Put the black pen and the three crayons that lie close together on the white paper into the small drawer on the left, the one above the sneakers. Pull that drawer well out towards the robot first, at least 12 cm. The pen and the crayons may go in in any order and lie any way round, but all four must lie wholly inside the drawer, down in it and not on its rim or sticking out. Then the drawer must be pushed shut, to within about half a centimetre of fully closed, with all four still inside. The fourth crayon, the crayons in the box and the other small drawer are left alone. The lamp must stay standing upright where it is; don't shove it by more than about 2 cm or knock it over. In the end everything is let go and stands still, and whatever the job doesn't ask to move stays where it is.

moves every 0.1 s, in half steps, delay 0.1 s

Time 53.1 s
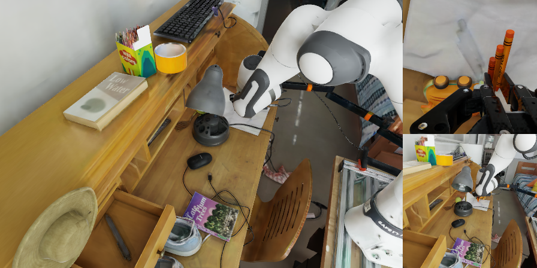C548 R551678464506590543400506501016e573546357

hold
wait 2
R494496473498498500490
R488490443496496503490
R484486415497496505490
R486484427499496504490
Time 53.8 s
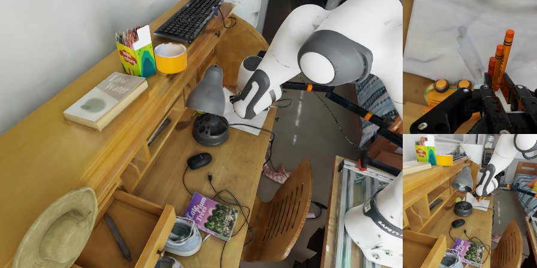C548 R550678457505591541400506500016e573544354

R487480423499496506490
R489478421499496506490
R488476413499494506490
R491478433501496506490
R488478429501496506490
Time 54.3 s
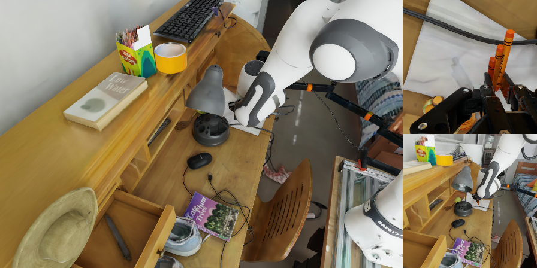C548 R547676444503592538400505497016e573537348

R488476425501496508490
R486476415501494508490
R489478433501494508490
R488476431501494508490
R488474429501496508490
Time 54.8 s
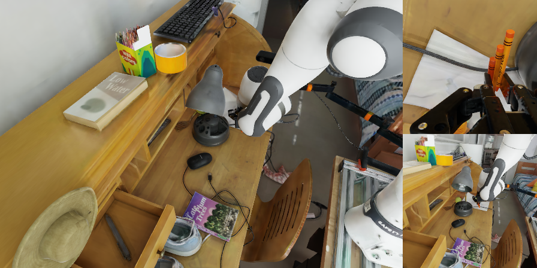C548 R545674430500593537400502494016e575532340

R485474419501496508490
R485476437501496506490
R482476432501494508490
R484474430501494508490
R483472422501494510490
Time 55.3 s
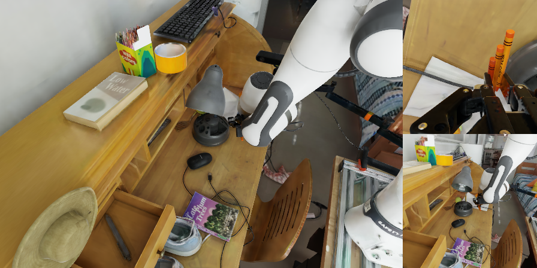C548 R543672416497594535400500492016e577526333

R486474439501496508490
R481472436501496510490
R479468434501496510490
R475466425500494512490
R468462418500492514490
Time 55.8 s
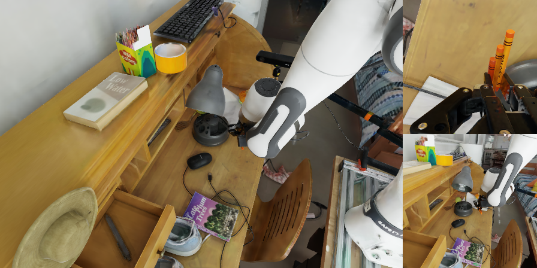C548 R540669400493594532401497489016e581521325

R464458416500490516490
R463454420500492516490
R459450423500490518490
R455446423501490520490
R454444428499490520490
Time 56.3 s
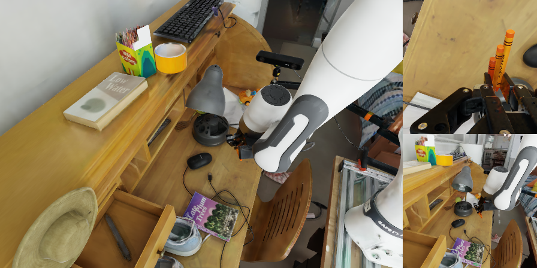C548 R534664383485594530402490483016e587516318

R450440432499488522490
R445436435499488524490
R443434439500488526490
R430422431498484531490
R419412424499480535490
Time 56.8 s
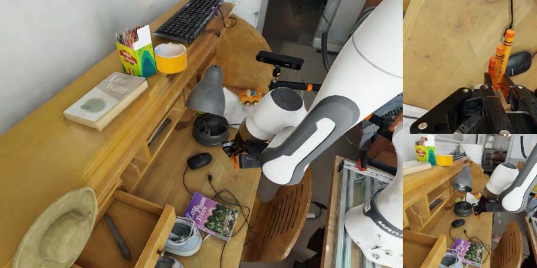C548 R526656370474593526405479478016e596512315

R417410429499480535490
R420414436498480533490
R426420446500482530490
R445438467501486524490
R442442464501488522490
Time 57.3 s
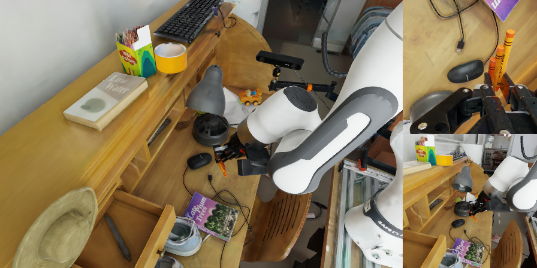C548 R514645356456588520412463469016e605508317

R436444458501488522490
R424440450501488524490
R417440443501488524490
R411440442501488522490
R407440442501488522490
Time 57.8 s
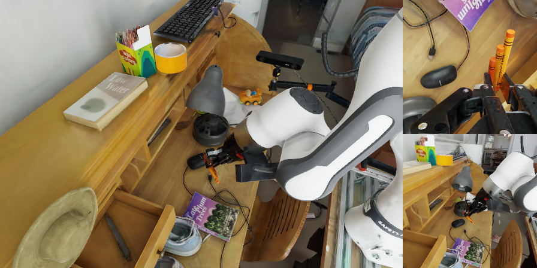C548 R504638345447584515418454464016e607508317

R401442443501490522490
R399446443501490520490
R399452443502492518490
R418466465504494514490
R414472463506494513490
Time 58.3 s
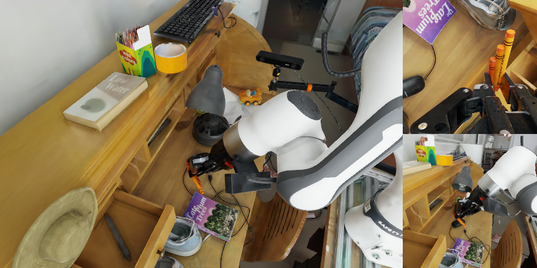C548 R494631334440580510424447462016e606508315

R410476460506494511490
R400474449506494513490
R414478461506494511490
R412480460506496511490
R407480456504496512490
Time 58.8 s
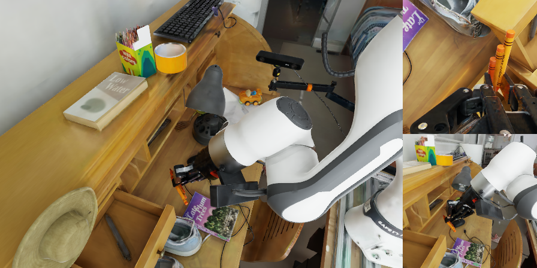C548 R483628325437577508427444460016e602509311

R398476448504494514490
R414482460504496512490
R411484458503496510490
R407486456503496510490
R402484449503494510490
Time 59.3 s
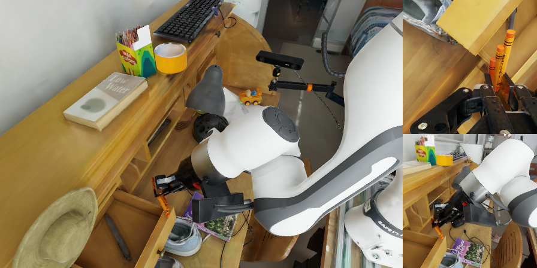C548 R473625317433574506431441459016e597511307

R397494444505494505490
R395504444506492499490
R405524457509494491490
R412540466510494486490
R425556482513494480490
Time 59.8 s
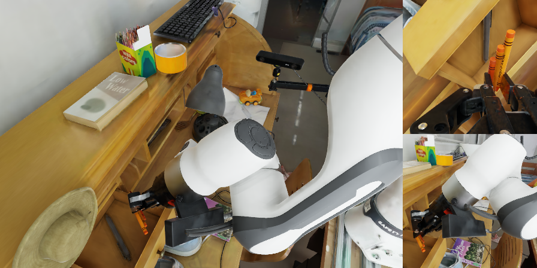C548 R461627307437578505430446454016e590515302

R432566489515494476490
R443550498514494484490
R446548501514494484490
R450546503514492486490
R454546500514492484490
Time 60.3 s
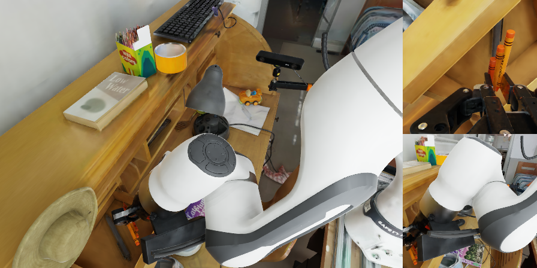C548 R457636305448585508424458451016e583520298

R456534500513492490490
R456530502511492492490
R460526504511492492490
R462526503511492492490e465532483
R462526503511492492490e465532483
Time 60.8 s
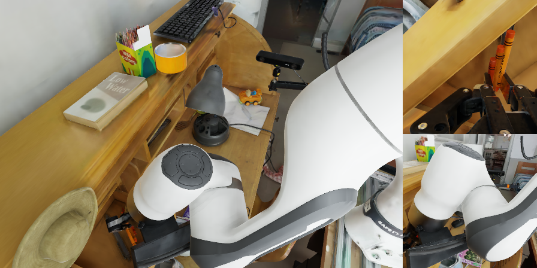C548 R456641305454588511422466448016e579523295

R462526501511492494490
R462526501509494495490
R464524501509494495490
R466518501508494497490
R468512500506494499490
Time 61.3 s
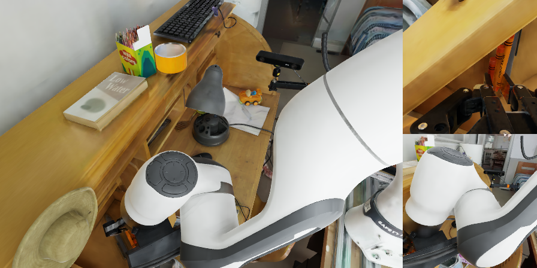C548 R454644305458590513421471446016e577525294

R470508502506496501490
R472506502504496501490
R474506502
R474504502
R474504502
R474504502
R474506502
R474506502
R476506503
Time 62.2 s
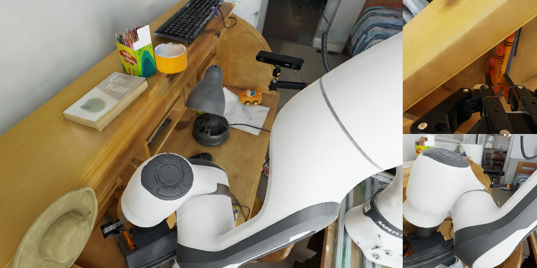C548 R453644304458590513422471445016e576526294

R480506503
R482504502
R482504504
R484504504
R484504504
R484504504
R484504504
R484504504
R484504504
R488504504
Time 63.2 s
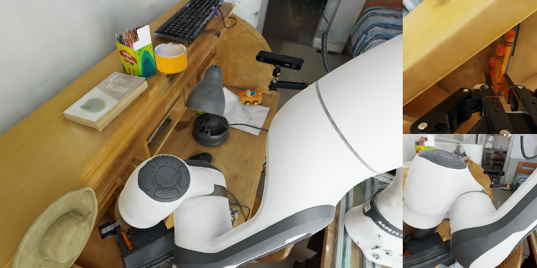C548 R451644305457589514422471444016e575527293

R492504503
R496502503
hold
hold
hold
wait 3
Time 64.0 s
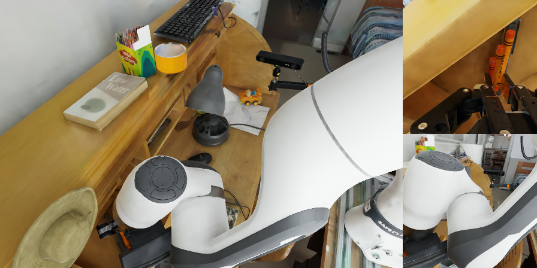C548 R451645305457589514422472444016e574527293

hold
hold
R500500498500500500524
R500500498500500500524
R500500498500500500523
R500500498500500500514
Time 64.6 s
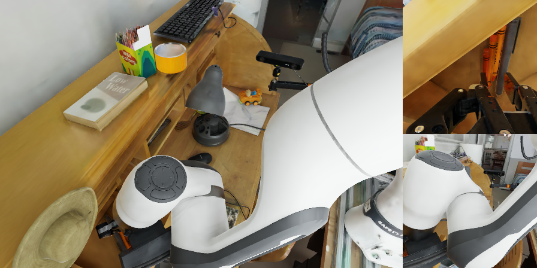C548 R451645305457589514422472444035e574527293

hold
hold
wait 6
R508476499493502509500
R514452502489504520500
R523428505482506531500
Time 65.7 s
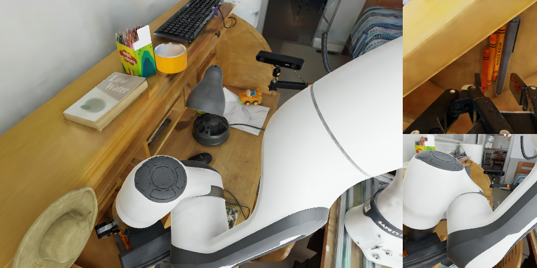C548 R449643305455588513423469444040e576526294

R539414507479508535500
R554408509479508535500
R563408505477508536500
R576418495478506531494
R587428488480504529494
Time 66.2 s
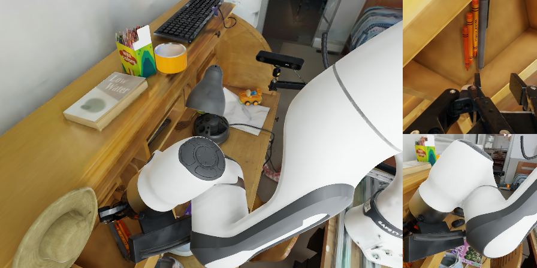C548 R451629307437577507431448451040e582520298

R604446476483500521484
R616458464482498515489
R600470466485496508490
R604480461487496506487
R608484461488494504487
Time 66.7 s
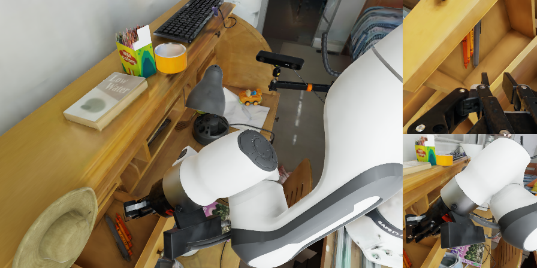C548 R464623303430572501436439454020e591514302

R602488462490494503491
R602502462494494501492
R598514464496496499492
R583538472499498496492
R568556478503500495500
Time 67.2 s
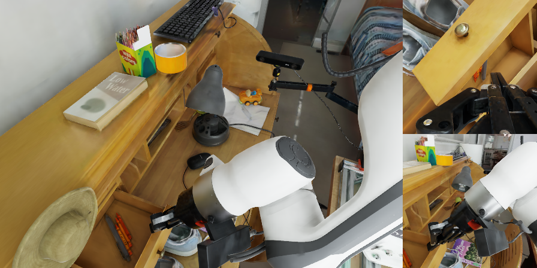C548 R477627296432573497436438454002e597512302

R543568490507502495500
R520578499511504494500
R485564510510504497500
R454548518510504501500
R423524529506504503500
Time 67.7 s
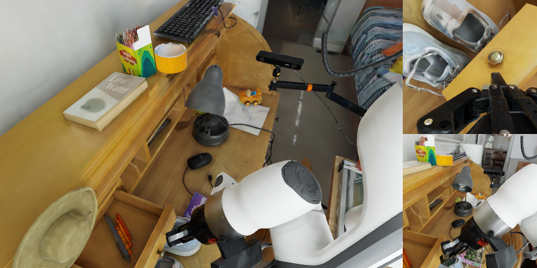C548 R480639295436577502432445452000e591515297

R406510535503504506500
R424504531
R420500533
R418500532
R435500523
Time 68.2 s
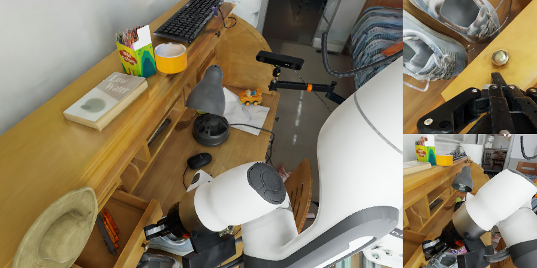C548 R467640301435576504432445452000e583520297

R425500527
R421500527
R434500521
R435500523
R438500521
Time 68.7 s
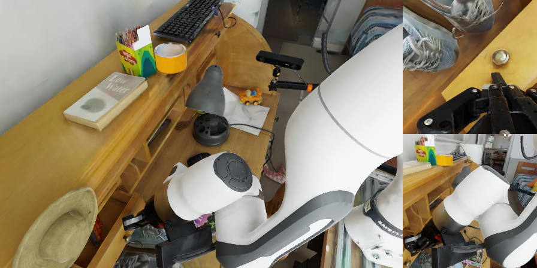C548 R455640305435576504432445452000e577524300

R448500515
R452500515500502502500
R457500512
R467500509
R471500510
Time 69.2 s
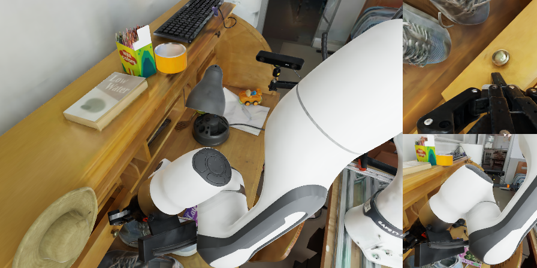C548 R448640307435576505432445452000e573526301

R473500510
R475500510
R477500509
R477500509
R477498509
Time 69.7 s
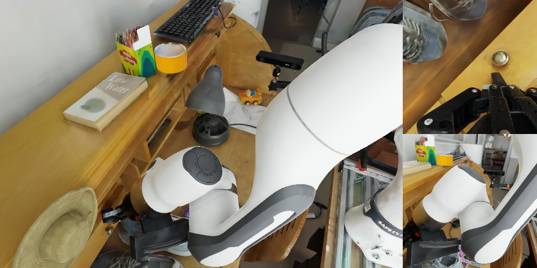C548 R446641308435576505431445452000e572528302

R477496509
R477496511
R477494511
R477494511
R477494511
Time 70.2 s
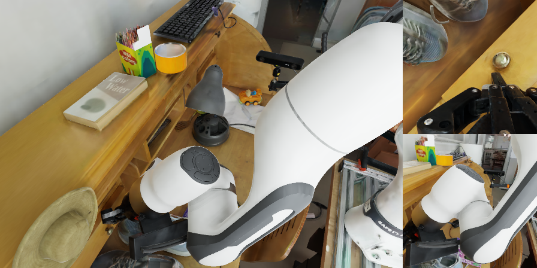C548 R446641308436577505431446452000e572527301

R477494511
R477494511
R477494511
R477494511
R477494511
R477494511
R477494511
R477494511
R504488501
R533484493
R545482488
R572474482499500504540
R592468479498500502540
R602462482498502502540
R585464488496502503540
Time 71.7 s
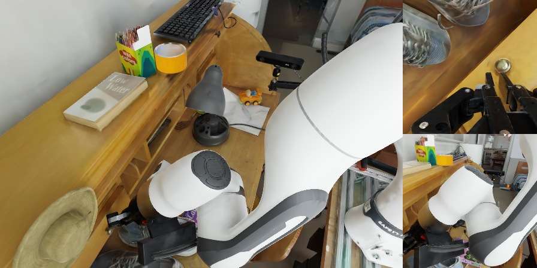C548 R453639305435576505432446451027e576525299

R581466491496502503540
R574468496496502503540
R570470498498502502540
R564472497498500502538
R558474496498500502528
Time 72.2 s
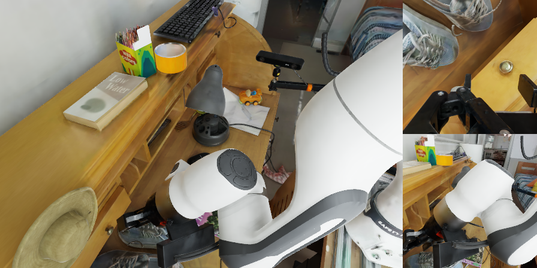C548 R461637304436576505431445452070e582520298

R552476499498500502519
R548476499498500502510
R546478500
R546478498
R542480500
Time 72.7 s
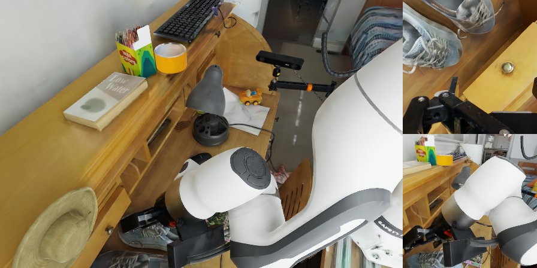C548 R466635303436577505431446452088e586518297

R536480501
R533482502
R527484502
R525484503
R525486503
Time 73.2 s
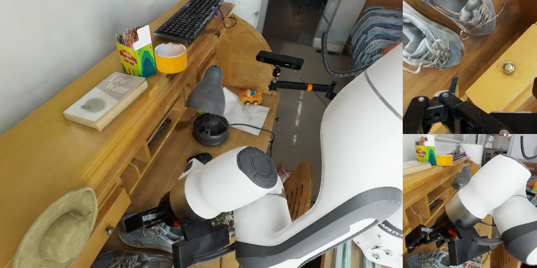C548 R467634303436577505431446453088e588517298

R525486503
R524486501
R522484501
R522484501
R522484501
R523484503
R523484503
R523484503
R523486503
R522486501
R522488501
R518488500
R516490500
R514490500
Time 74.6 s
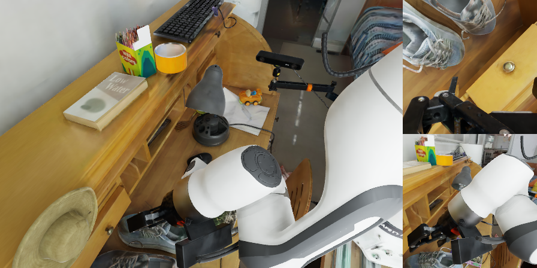C548 R468634303436577505431445453088e589516298

R514490502
R514490502
R514490502
R514490500
R514492500
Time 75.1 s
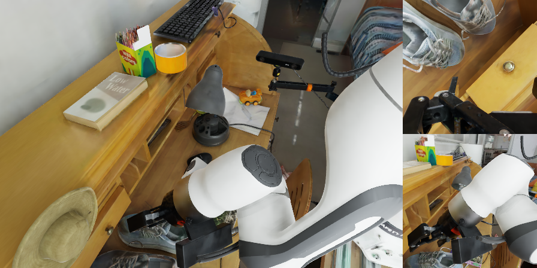C548 R468634303436577505431445453088e589516298

done
